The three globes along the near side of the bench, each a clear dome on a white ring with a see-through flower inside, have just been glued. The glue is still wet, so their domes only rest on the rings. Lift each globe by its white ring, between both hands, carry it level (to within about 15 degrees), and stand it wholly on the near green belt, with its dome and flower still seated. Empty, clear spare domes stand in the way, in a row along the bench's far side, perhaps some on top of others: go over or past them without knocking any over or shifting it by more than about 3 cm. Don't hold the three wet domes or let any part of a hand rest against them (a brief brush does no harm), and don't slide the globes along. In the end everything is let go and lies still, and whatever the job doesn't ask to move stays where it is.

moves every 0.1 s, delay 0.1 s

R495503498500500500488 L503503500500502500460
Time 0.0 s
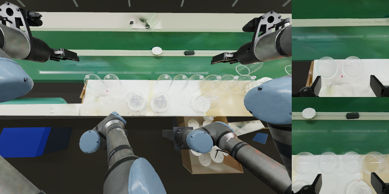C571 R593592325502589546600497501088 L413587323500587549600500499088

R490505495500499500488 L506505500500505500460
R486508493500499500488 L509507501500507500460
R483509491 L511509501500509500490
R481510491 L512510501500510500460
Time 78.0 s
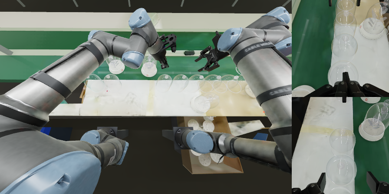C571 R585623342447585496494501600076 L538621340553585503506499400000

R520500483 L517500485500501500500
R520501483 L517500485
R520501483 L517501485
R520501483500501500500 L517502485
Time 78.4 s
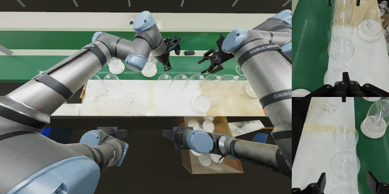C571 R590623339447585496494501600076 L542622337553585502505499400000

R520501483 L518502485
R519501484 L517503485
R519502484 L517503486500501500500
R519502484 L517504486
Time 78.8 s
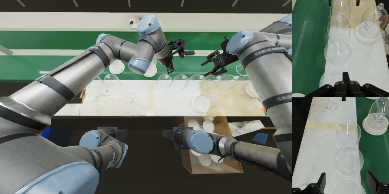C571 R594624335447585497495501600076 L547622333553585502505499400000

R519503483 L517504486
R519503483501501500500 L517504485
R519503483 L517505485
R520503484 L517505485
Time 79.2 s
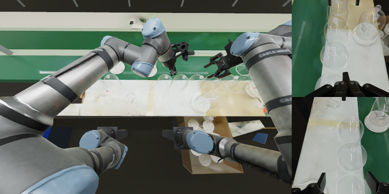C571 R599625331447585497496501600076 L551623329553585502504499400000

R520503484 L518505485500501501500
R519503484 L517505486
R519504484 L517505486
R519504484500501500500 L517505486
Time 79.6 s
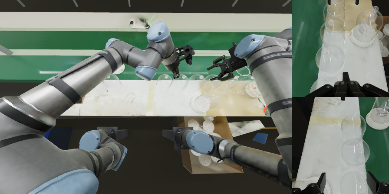C571 R603626328447585498496500600076 L555624326553585501504499400000

R519504483 L517504486
R519504483 L517504486
R519505483 L517505486
R519505484 L517506486
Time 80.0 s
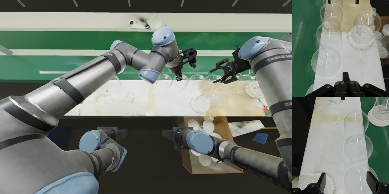C571 R608627324447585498497500600076 L559625322553585501503499400000

R519505484 L517507486500501500500
R519505484 L517507486
R519505484500501500500 L517507486
R519506484 L517507486
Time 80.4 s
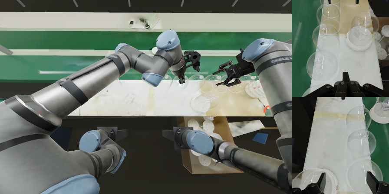C571 R612629320447585498497500600076 L563627319553585501503499400000

R519506484 L517507486
R518507484 L517507486
R518507484 L517508486
R518508484 L517508486
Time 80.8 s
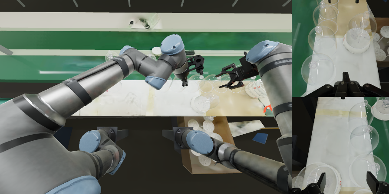C571 R617630317447585499498500600076 L567628316553585501502499400000

R518508484 L516508485500501500500
R518508484 L516508486
R518508484500501500500 L516508486
R519508484 L516509486
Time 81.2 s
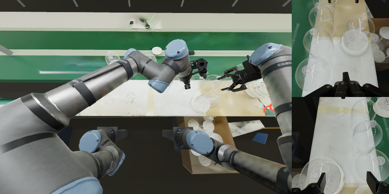C571 R621632313447585499498500600076 L571630312553585500502499400000

R519508484 L516509486
R518508485 L516509486
R518508485 L516509486
R518509485 L516510486
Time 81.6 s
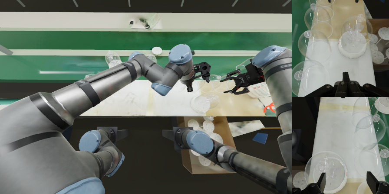C571 R626634310447585499499500600076 L575632309553585500501499400000

R518509485 L516510486
R518509485 L516510486500501500500
R518509485500501501500 L516510486
R518510484 L516510486
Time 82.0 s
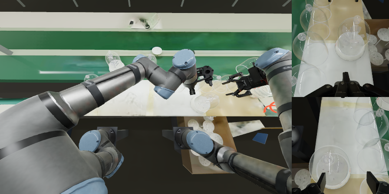C571 R630636307447585499499500600076 L579634305553585500501499400000

R517510485 L516510487
R516510485 L516509488
R513508488 L513507491
R512507489 L512506492
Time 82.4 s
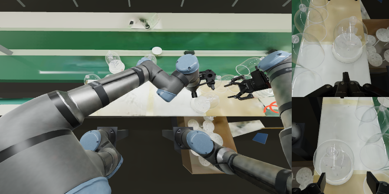C571 R634638303447585499499500600076 L582637302553585500501499400000

R511507490 L511506492
R511507490 L510506492
R511506491 L510506493
R510506491 L509505493
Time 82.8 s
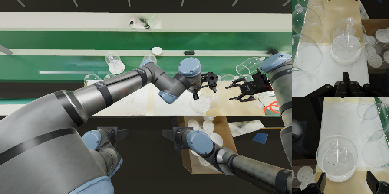C571 R637640301447585499499500600076 L585639300553585500501499400000

R509506492 L509505494
R508505493 L508504494
R507504494 L507503496
R506504495 L506503496
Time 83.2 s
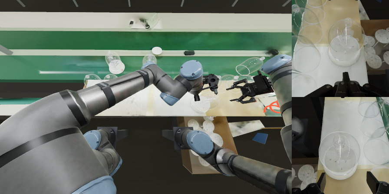C571 R639641299447585499499500600076 L587640299553585499501499400000

R506504495 L506503497
R505504495 L505503497
R505503495 L505503497
R504503496 L505503497
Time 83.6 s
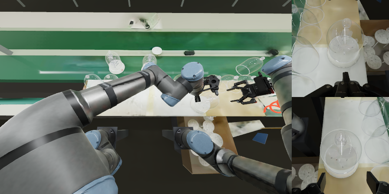C571 R640642298447585499499500600076 L588641298553585500501499400000

R504503496 L504502498
R504503496 L504502498
R504503497 L504502498
R503502497 L504501498
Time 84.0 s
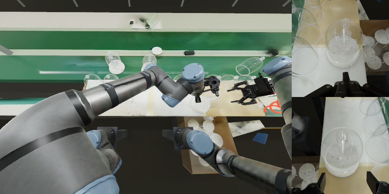C571 R641643297447585499499500600076 L589642297553585500501499400000

R503502497 L504501498
R503502497 L503501499
R503502497 L503501499
R503502497 L503501499
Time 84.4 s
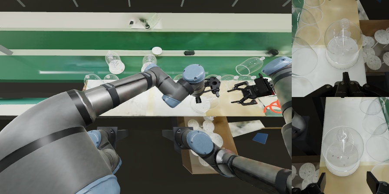C571 R642644297447585499499500600076 L589642296553585500501499400000

R503502497 L503501499
R503502497 L503501498
R503502497 L503501498
R503502497 L503501499
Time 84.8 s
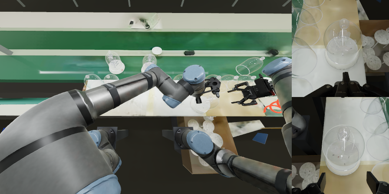C571 R642644296447585499499500600076 L590643296553585500501499400000

R502501497 L503501499
R501501498 L502501500
hold
hold
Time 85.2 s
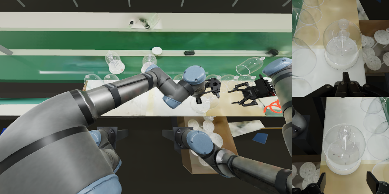C571 R643645296447585499499500600076 L591643296553585500501499400000

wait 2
R500506500 L501505501
R500512500 L501511501
R500517501 L502517501
R500521501 L502521501
R499523501 L502524501
R499524501 L503525501
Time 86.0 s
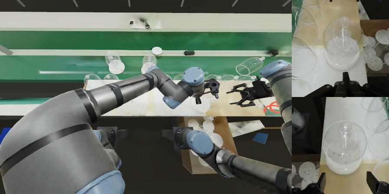C571 R643649296447585500499500600076 L591647296553585500501500400000

R498524501 L503525500
R498524501 L503526500
R497524501 L504526500
R497524501 L504526500
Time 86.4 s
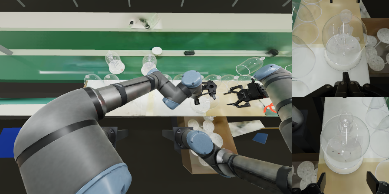C571 R643655296447585500499500600076 L592652297553585500501500400000

R497524501 L504526500
R497524501 L504525500
R497524501 L504525499
R497524501 L504525499
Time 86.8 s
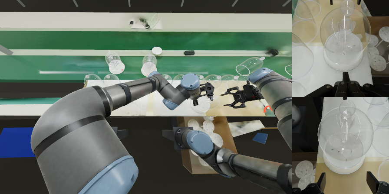C571 R642661296447585500499500600076 L594658297553585500501500400000

R497524501 L504525499
R497524501 L504526499
R497524501 L504526500
R497524501 L504526500
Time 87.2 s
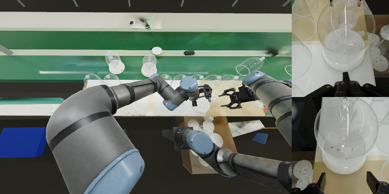C571 R642666296447585500499500600076 L595664297553585500501500400000

R497524501 L503526500
R497524501 L503526499
R497524501 L503526499
R498518501 L502520499
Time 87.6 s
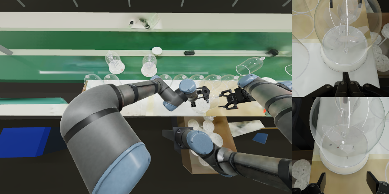C571 R641672296447585500499500600076 L596670297553585500501500400000

R498518501 L502519499
R498517501 L501518499
R498517501 L501518499
R498517501 L501518499
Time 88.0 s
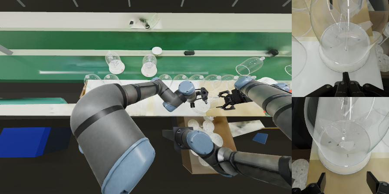C571 R641677296447585500499500600076 L597674297553585500501500400000

R498513501 L501514499
R498512501 L501513499
R498511501 L500513499
R498511501 L500513499
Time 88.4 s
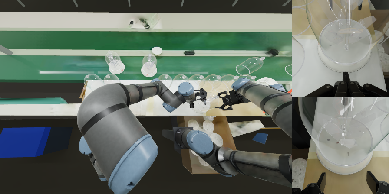C571 R640680296447585500499500600076 L597677297553585500501500400000

R498511501 L500513499
R498510501 L500512499
R498510501 L500511499
R498509501 L500510499
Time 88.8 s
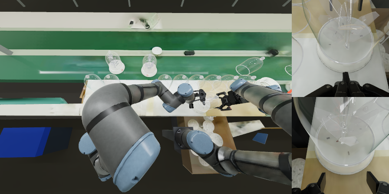C571 R640682296447585500499500600076 L597680297553585500501500400000

R499507501 L500508499
R499506501 L500508499
R499505501 L499507499
R499505501 L499507499
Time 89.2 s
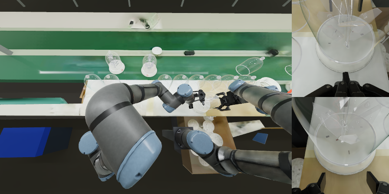C571 R640684296447585500499500600076 L598682297553585500501500400000

R499505501 L499507499
R499505501 L499507499
R499505501 L499506499
R499505501 L499506499
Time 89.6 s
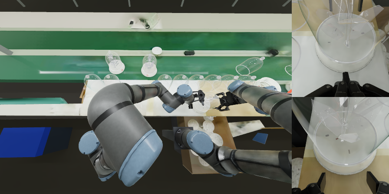C571 R640685296447585500499500600076 L598683297553585500501500400000

R499504501 L499505499
R499504501 L499505499
R499504501 L499505499
R499504501 L499506499
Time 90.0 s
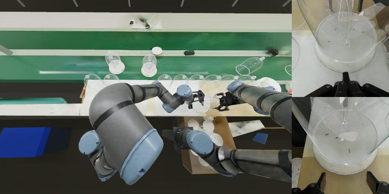C571 R640686296447585500499500600076 L598684297553585500501500400000

R499504501 L499506499
R499504501 L499506499
R499504501 L499506499
R499504501 L499505499
